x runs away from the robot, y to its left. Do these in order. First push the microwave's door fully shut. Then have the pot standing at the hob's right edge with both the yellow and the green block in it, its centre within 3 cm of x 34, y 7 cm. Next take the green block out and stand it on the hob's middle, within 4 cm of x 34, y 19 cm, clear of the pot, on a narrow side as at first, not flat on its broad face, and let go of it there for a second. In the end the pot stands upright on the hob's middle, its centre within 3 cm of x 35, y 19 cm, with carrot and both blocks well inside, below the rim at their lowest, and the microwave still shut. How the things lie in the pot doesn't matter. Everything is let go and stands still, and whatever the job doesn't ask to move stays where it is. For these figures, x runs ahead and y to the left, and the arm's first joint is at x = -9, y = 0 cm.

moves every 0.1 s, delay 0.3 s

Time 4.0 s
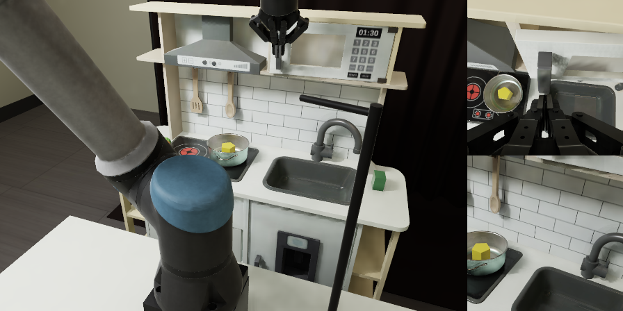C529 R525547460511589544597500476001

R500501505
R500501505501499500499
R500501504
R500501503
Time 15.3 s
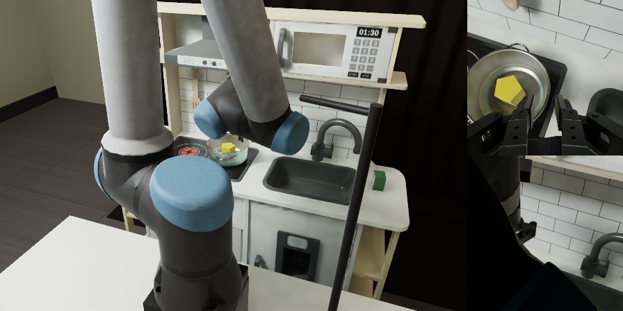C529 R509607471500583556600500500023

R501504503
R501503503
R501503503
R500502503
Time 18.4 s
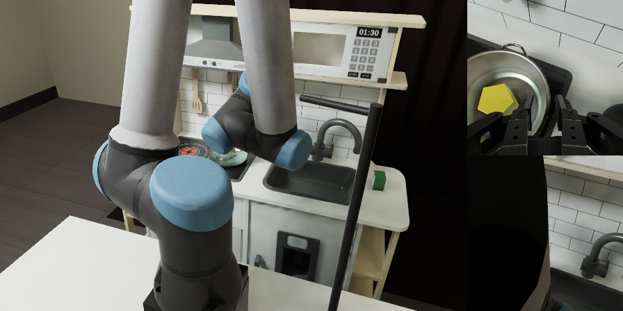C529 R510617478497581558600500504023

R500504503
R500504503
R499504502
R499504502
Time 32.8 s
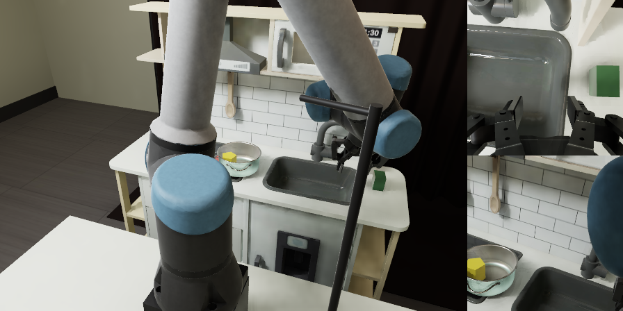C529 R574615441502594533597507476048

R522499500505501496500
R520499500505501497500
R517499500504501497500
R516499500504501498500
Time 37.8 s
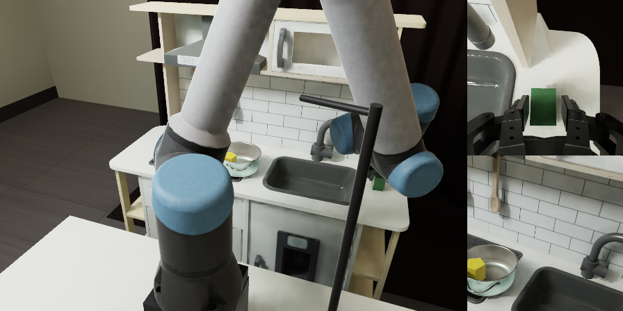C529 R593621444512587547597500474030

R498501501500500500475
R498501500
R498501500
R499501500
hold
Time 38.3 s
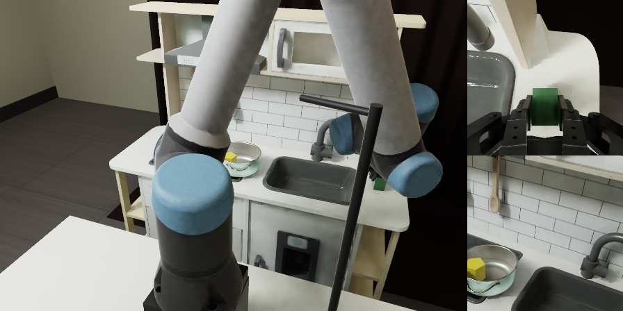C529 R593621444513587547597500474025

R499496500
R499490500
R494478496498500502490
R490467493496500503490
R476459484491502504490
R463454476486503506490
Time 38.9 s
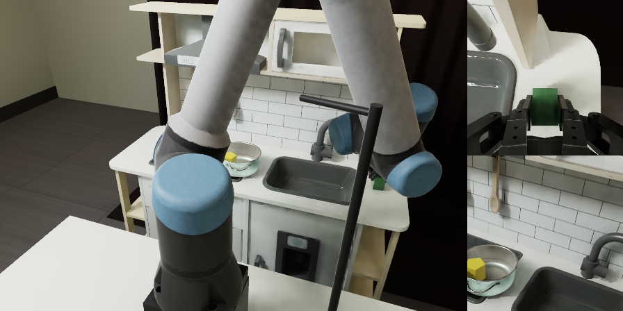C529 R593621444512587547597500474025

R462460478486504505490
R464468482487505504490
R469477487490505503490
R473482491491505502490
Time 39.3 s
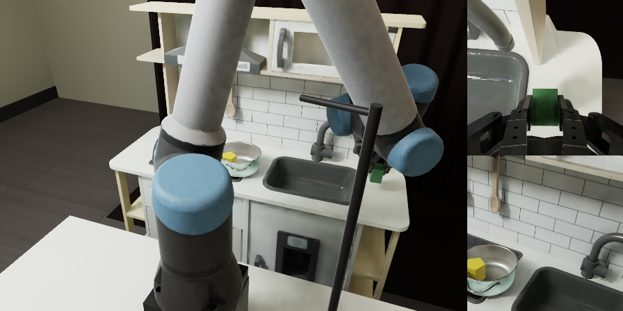C529 R588613441510590541596502473025

R475485493493505502490
R477487494493505502490
R477487495493505502490
R481489496494505501490
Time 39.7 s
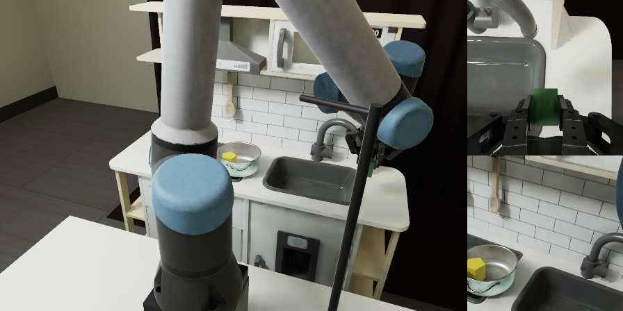C529 R580607438508594532595502469025

R481490498495505501490
R480491500495506500490
R479491502495507500490
R478492503495508499490
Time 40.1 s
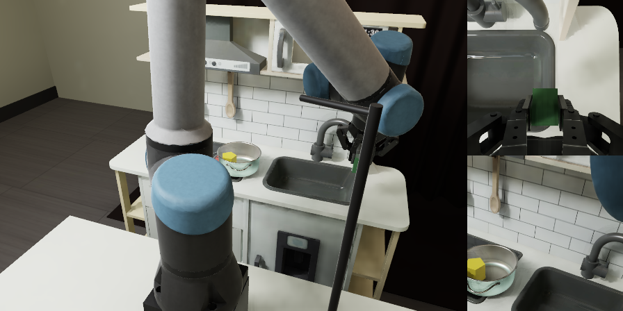C529 R575605437508596527594502465025

R477492504495509499490
R477492504495509499490
R478492503495508499490
R478492504496508499490
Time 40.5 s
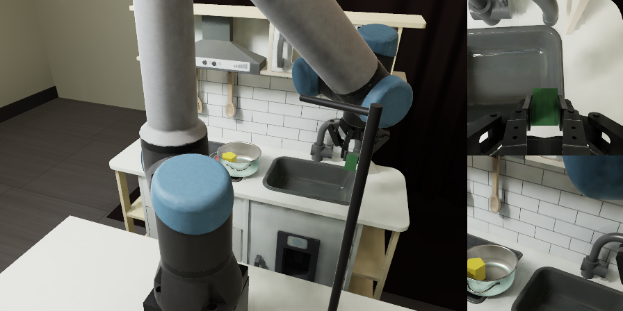C529 R569603437509597522592501460025

R478493504496509499490
R478494504497509499490
R477494504497510499490
R477494504497510499490
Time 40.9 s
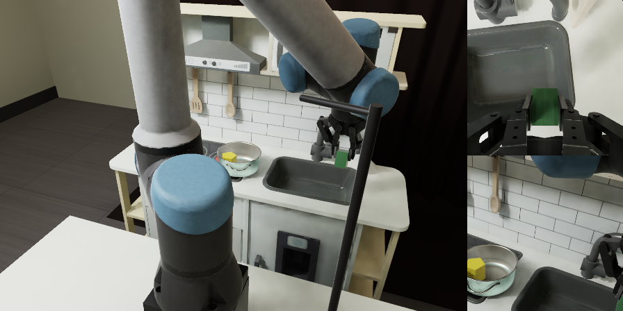C529 R564601438511598517588499453025

R476494505497510498490
R481495504497508498490
R480496504498508498490
R480497503498508498490
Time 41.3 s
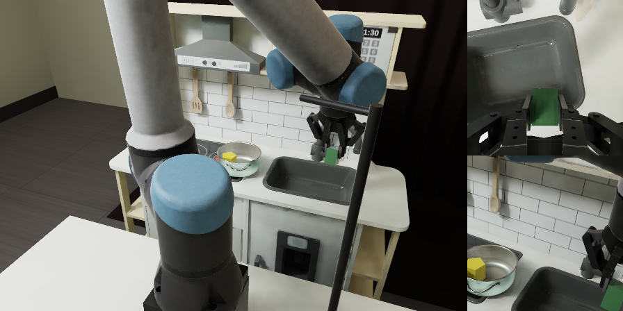C529 R559600439513598514584497447025

R479497503499509498490
R478497504499510497490
R477497504500510497490
R477497504500510497490
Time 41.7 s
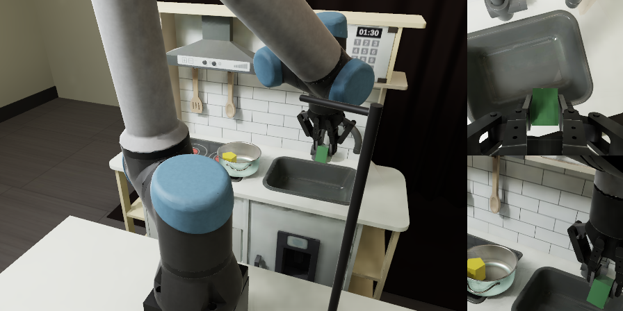C529 R554600440514598511581495442025

R481497503500509497490
R481498503500508497490
R480499503501508497490
R479500503502507496490
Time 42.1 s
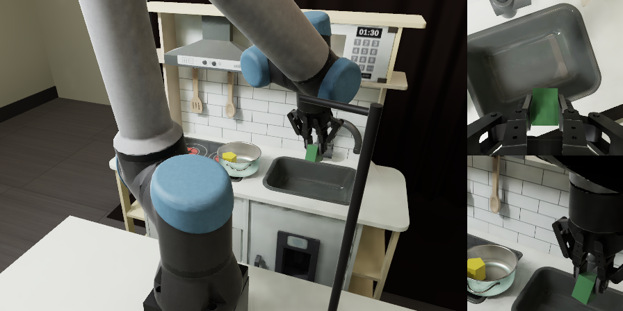C529 R548600442517598509575493435025

R478500502502507496490
R477500502503508496490
R477500502503508495490
R476500502503508495490
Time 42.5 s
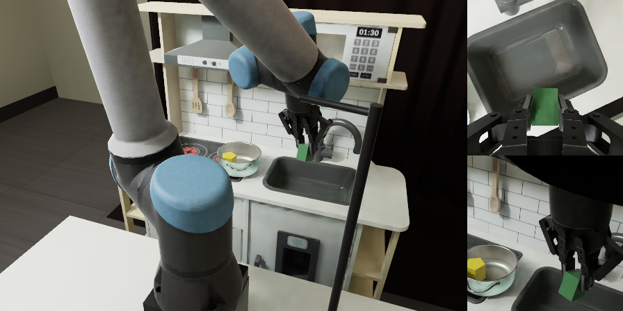C529 R543600442520598508571491430025

R482500502502506496490
R483500504503504496490
R483501506504503496490
R482501508505502496490
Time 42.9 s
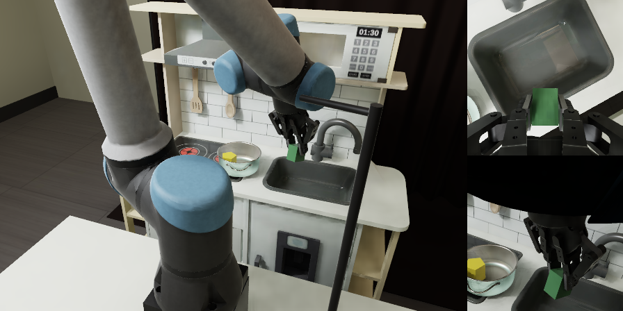C529 R538601443524597508566490425025

R480502509505501496490
R479502509505501496490
R481501508505501496490
R483501511505501496490
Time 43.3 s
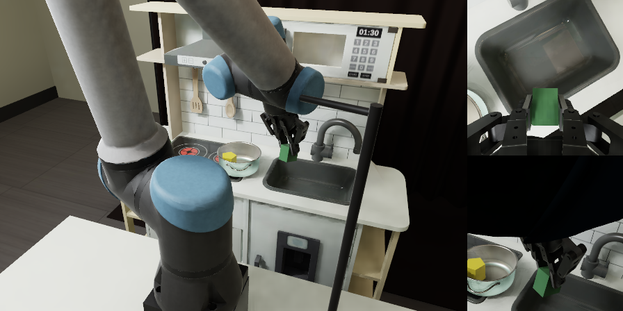C529 R533601444527596510563491423025

R484500513504500497490
R485500516504500497490
R485500518503499498490
R485501519503499498490
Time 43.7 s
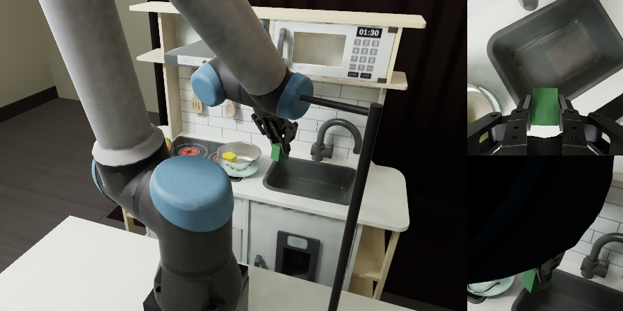C529 R529602446530595514562492422025

R485500519503499498490
R486500520504499498490
R489499517503500498490
R488499517504500498490
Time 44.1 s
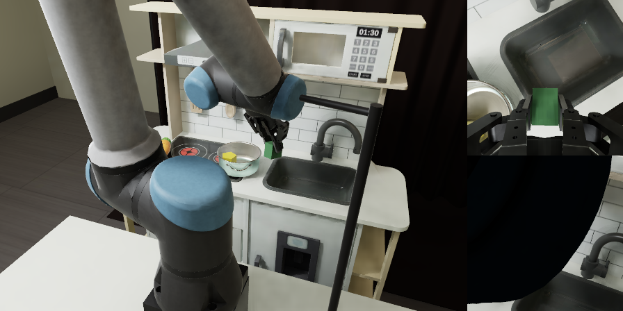C529 R525602450531594516562493422025

R487499517504500498490
R486499517505499498490
R485499518506499497490
R485499517506499497490
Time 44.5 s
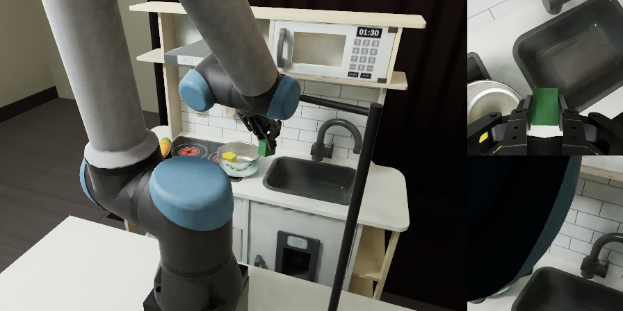C529 R521603454533593519563494422025

R485500516505499497490
R485500515505499497490
R486500513504499498490
R488500512504499498490
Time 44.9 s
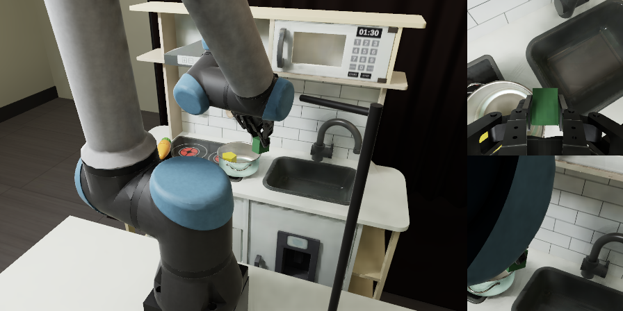C529 R517603459534591523563496423025

R490500510503500499490
R492501509
R493501508502500499490
R494501509
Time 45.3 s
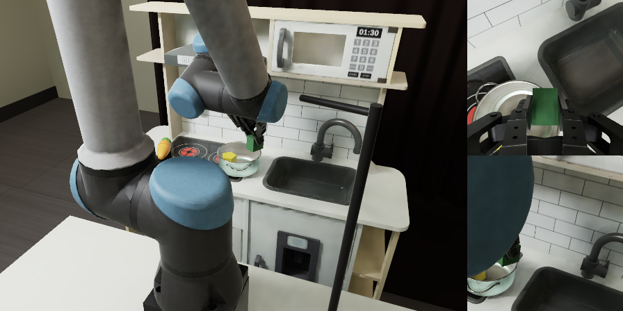C529 R514603462536590527564497423025

R495500509
R495499509502500499490
R496499508
R497499508
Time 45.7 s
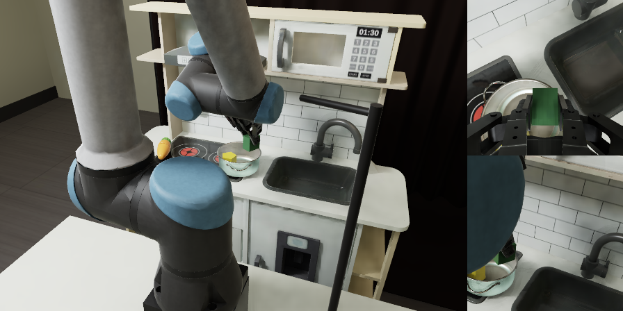C529 R512604464536589528564498423025

R497499507
R498498507
R498498506502500499490
R498498506
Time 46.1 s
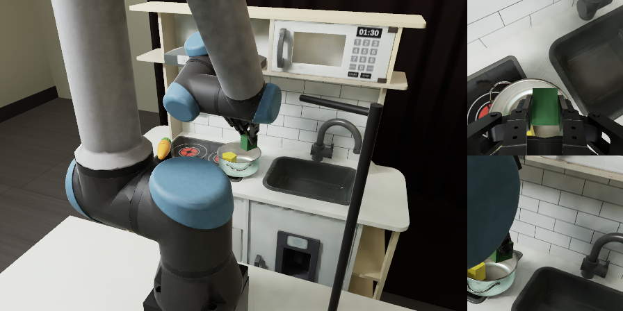C529 R510604465537588529564499423025

R499498506
R499498505
R499499505
R499498505
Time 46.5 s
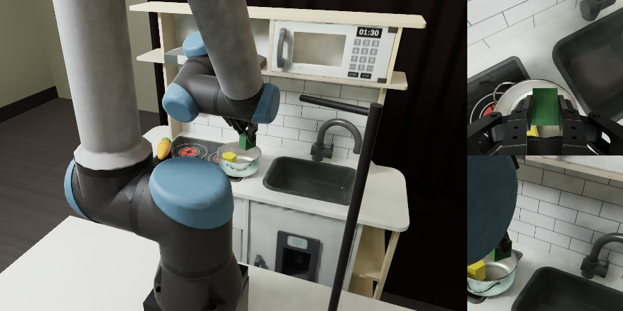C529 R509604466537588530564499423025

R499498505
R499498505
R499498505
R499499505501500499490
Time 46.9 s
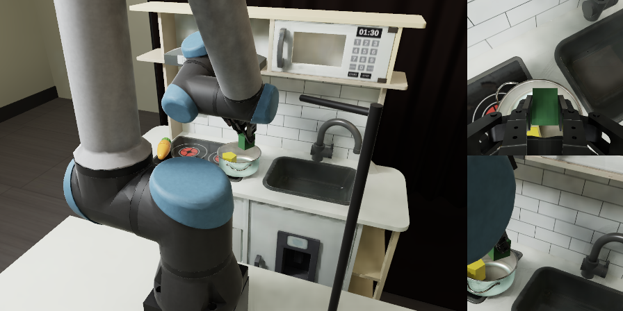C529 R509605467537588530564499423025

R499499505
R499499505
R500498504
R500498503
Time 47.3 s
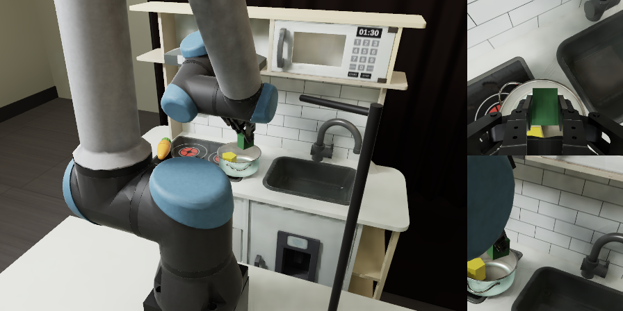C529 R508605468537588530564499423025

R501497503
R501497502
R501498502
R501498502
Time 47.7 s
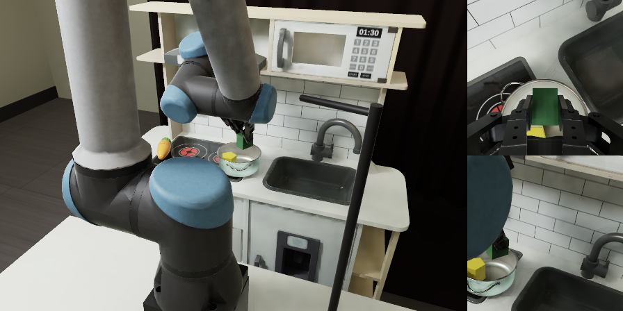C529 R508605468538587531564499423025

hold
hold
hold
hold
hold
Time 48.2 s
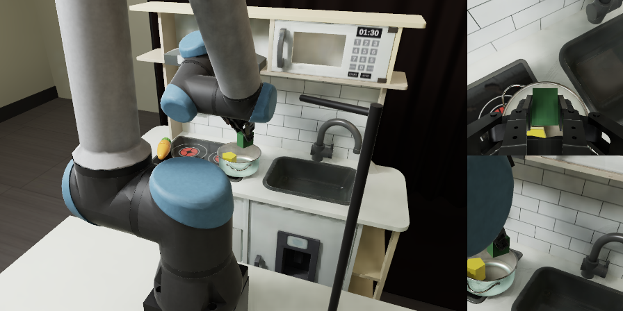C529 R508604469538587531564500423025

R500507498500503501490
R500513497500506501490
R501518496500509501490
R500516497500508501490
R500519497500506500490
R500520498500504500490
R500523498
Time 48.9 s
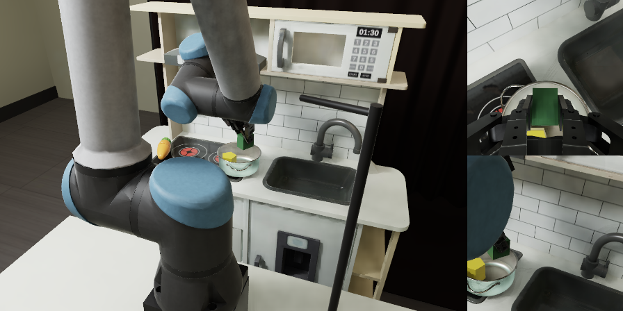C529 R508606469539587530561500421025

R500524498
R499520498
R499519498
R499518498
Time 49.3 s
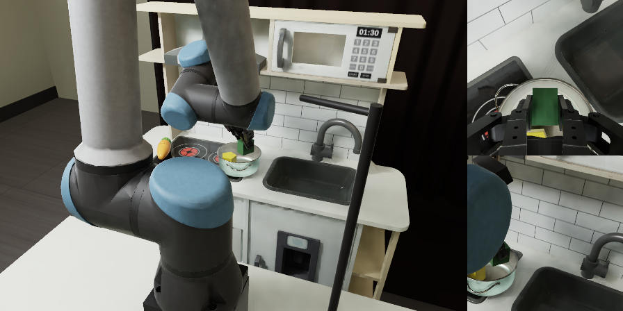C529 R508610469540587528558500418025

R499518498
R499518498
R499516498
R499514498
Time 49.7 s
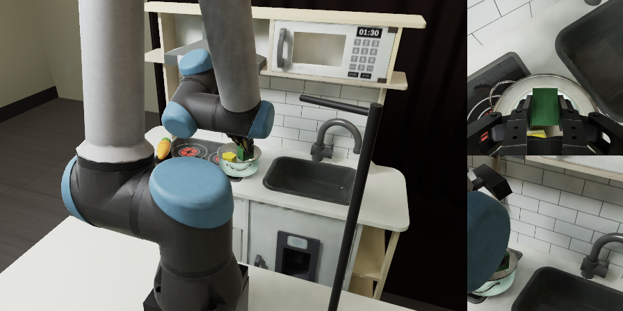C529 R508615469540587528557500418025

R499511498
R500508498500501500514
R500505498499501500510
R500504498499501500510
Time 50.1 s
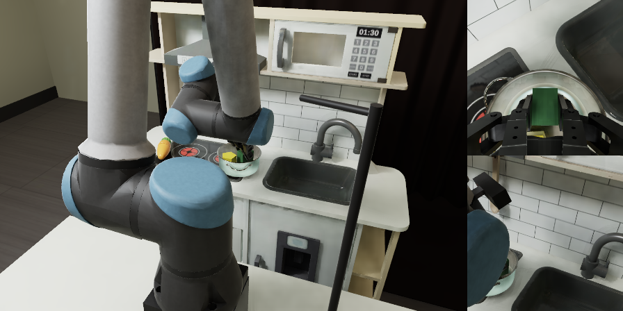C529 R508618469540587528557500418025

R499503498499500500510
R499502499500500500508
hold
hold
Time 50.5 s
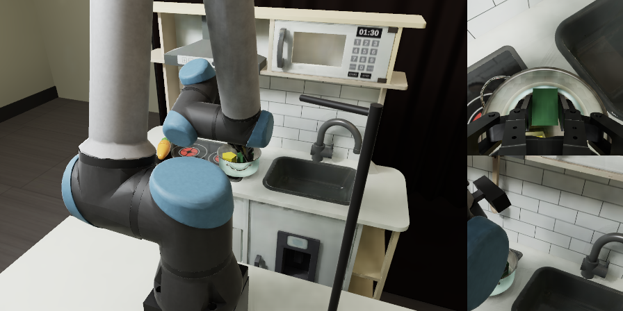C529 R509620468540587528557500418031

hold
hold
hold
hold
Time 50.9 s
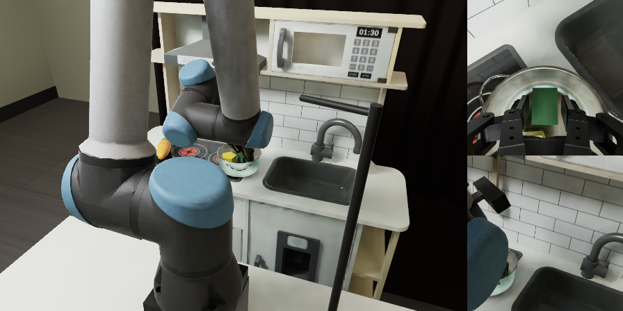C529 R508620468540587528557500418035

hold
R500494499
R499489499
R499481499
R498475498
R498479499
R499484500
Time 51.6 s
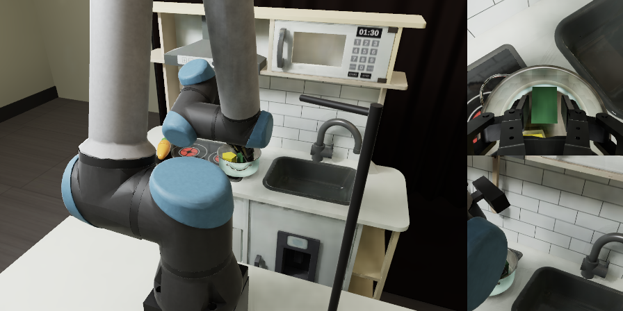C529 R508619468540587528557500418035

R500489501
R501493501
R501495502
R501496502
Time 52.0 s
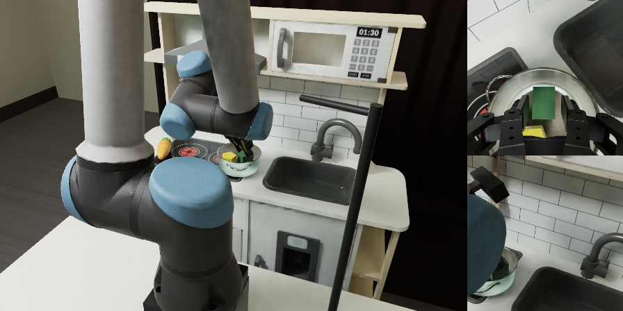C529 R508615467540588527557500418035

R501497502
R501498501
hold
hold
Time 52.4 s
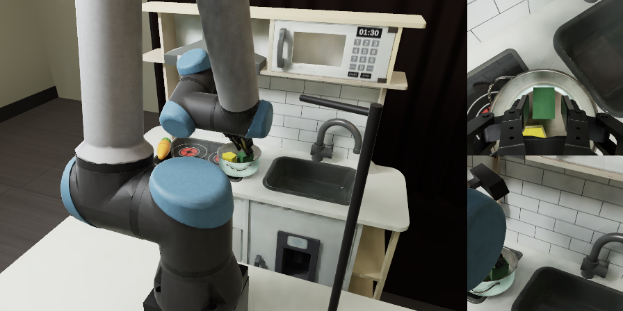C529 R508614467540587528557500418035

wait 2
R502506501500499500500
R503512503500497500500
R503512503
R502517502
R501520501
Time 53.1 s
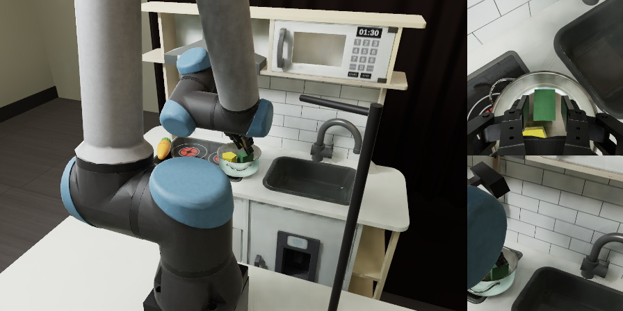C529 R508614468540587528557500418035

R500518500
R500516499
R500513498
R499509498499500501465
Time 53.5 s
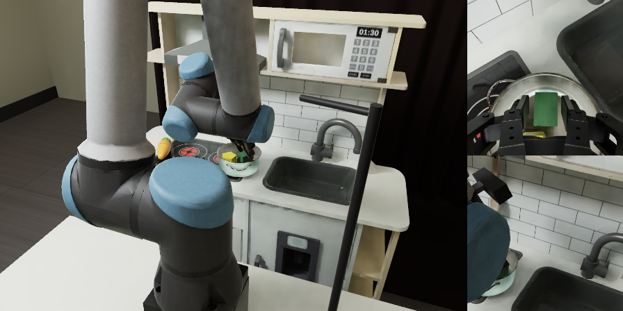C529 R509617469540587529559500419035

R499507498499500501465
R499505498499500501465
R499504498
R499504498499500501476
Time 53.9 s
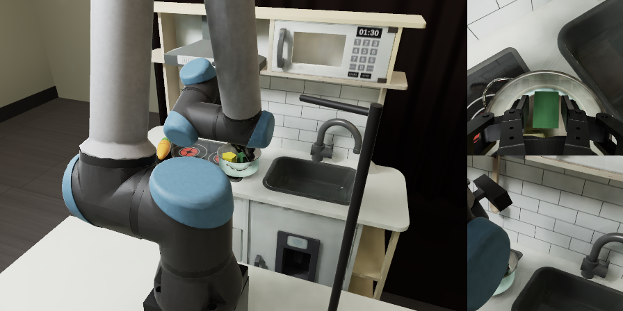C529 R509619469540587529559500419035

R499504498499500501475
R499504498499500501475
R499504498
R499503498
R499503498
R499503498
R499492498
R499480498
R495467502500499499490
R492456507502498498490
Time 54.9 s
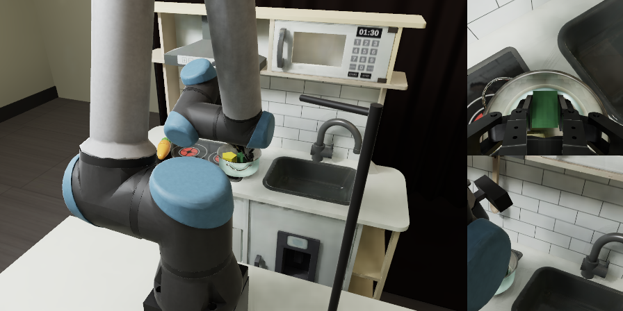C529 R509619469539587529559501419025

R487460509502498497490
R484467509503498498490
R481475508503498498490
R480481508502499498490
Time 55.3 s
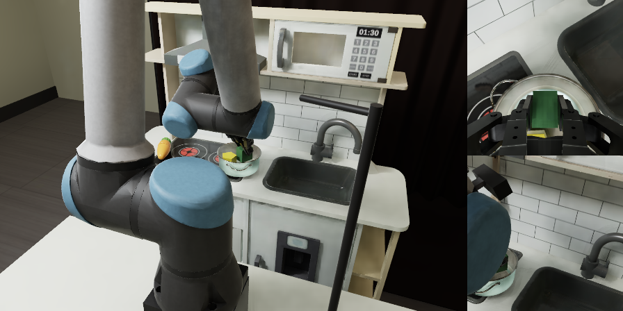C529 R508613469539587529559500419024

R479484508502499499490
R478488507
R477491507
R476494507
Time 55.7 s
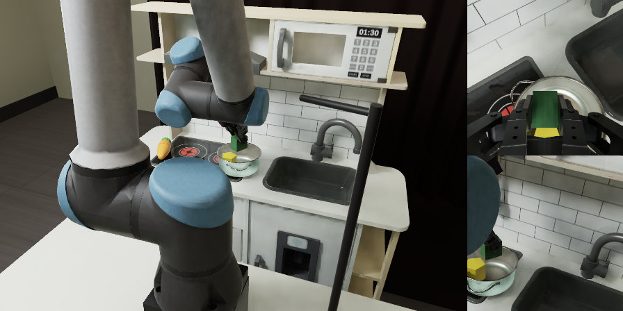C529 R504607471540586531560501420024

R476496507
R476497507
R476497507
R475498506
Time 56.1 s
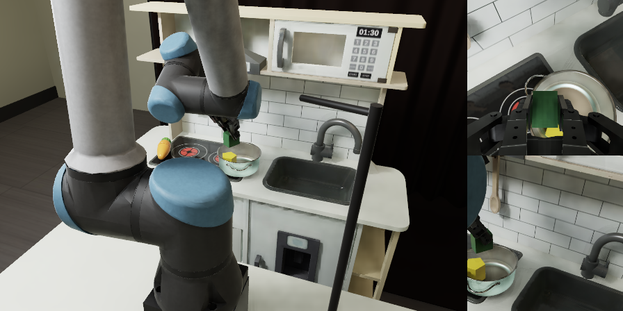C529 R499605473541586532561501421024

R481499505
R481502505
R481505504
R480507505
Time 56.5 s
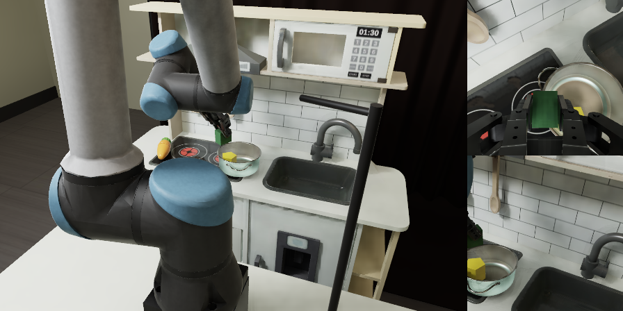C529 R493604474541585533561501421024

R478509505499501501490
R477510505
R482508504
R485511503
